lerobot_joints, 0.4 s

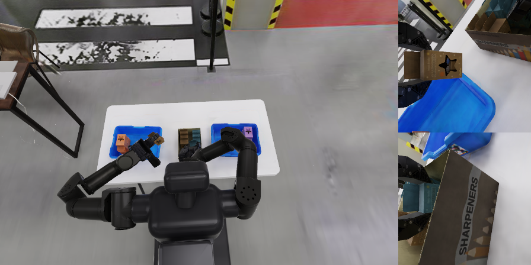R joints -81 -14 128 -100 64 20 81, 462 -44 82, 69 -21 -69, 0 96 -29, 50. L joints -23 63 -45 -126 -67 3 -54, 477 200 180, 68 -14 -72, -32 83 -47, 50. Camera -140 -38 1397, 46 -3 -89, -5 -100 1
{"right_j1.pos": -81.1, "right_j2.pos": -14.0, "right_j3.pos": 128.5, "right_j4.pos": -100.3, "right_j5.pos": 63.7, "right_j6.pos": 19.8, "right_j7.pos": 81.0, "right_grip.pos": 48, "left_j1.pos": -22.7, "left_j2.pos": 63.3, "left_j3.pos": -45.4, "left_j4.pos": -126.1, "left_j5.pos": -66.8, "left_j6.pos": 3.1, "left_j7.pos": -54.0, "left_grip.pos": 48}

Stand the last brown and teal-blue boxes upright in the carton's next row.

{"right_j1.pos": -81.6, "right_j2.pos": -14.2, "right_j3.pos": 127.9, "right_j4.pos": -100.7, "right_j5.pos": 63.2, "right_j6.pos": 19.2, "right_j7.pos": 81.0, "right_grip.pos": 63, "left_j1.pos": -22.7, "left_j2.pos": 63.3, "left_j3.pos": -45.4, "left_j4.pos": -126.1, "left_j5.pos": -66.8, "left_j6.pos": 3.1, "left_j7.pos": -54.0, "left_grip.pos": 43}
